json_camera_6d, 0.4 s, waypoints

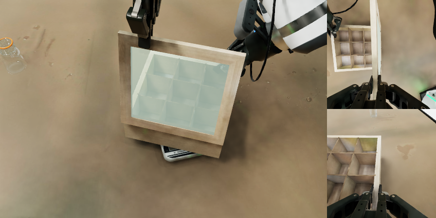R 144 -108 918, -61 32 72, 27 -78 57, 14. L -33 -126 645, -5 72 69, -26 66 -70, 13. Camera 778, 1 -59 -81
{"right": {"position": [0.144, -0.108, 0.918], "rotation": [-0.745, -0.540, -0.393, 0.266, -0.780, 0.567], "gripper": 0.014}, "left": {"position": [-0.033, -0.126, 0.645], "rotation": [0.963, 0.221, -0.154, -0.263, 0.659, -0.704], "gripper": 0.013}}

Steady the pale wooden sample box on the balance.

{"right": {"position": [0.145, -0.109, 0.918], "rotation": [-0.745, -0.540, -0.393, 0.268, -0.781, 0.564], "gripper": 0.000}, "left": {"position": [-0.049, -0.083, 0.612], "rotation": [0.965, 0.219, -0.146, -0.263, 0.815, -0.516], "gripper": 0.000}}
